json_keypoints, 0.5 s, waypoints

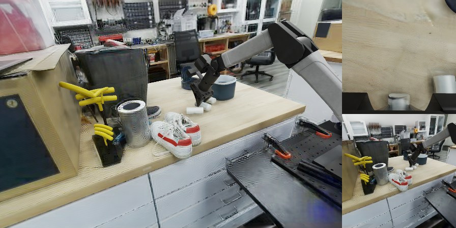R 558 141 20, 59 12 -80, 20 -98 0, 26. Camera -95 582 404, 81 -34 -48, -42 -90 -8
{"arm": {"points": [487.0, 126.1, 115.8, 553.2, 163.3, 19.9, 562.4, 117.8, 19.9]}}

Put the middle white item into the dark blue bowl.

{"arm": {"points": [487.0, 126.1, 115.6, 554.6, 149.9, 18.9, 558.6, 130.3, 19.0]}}
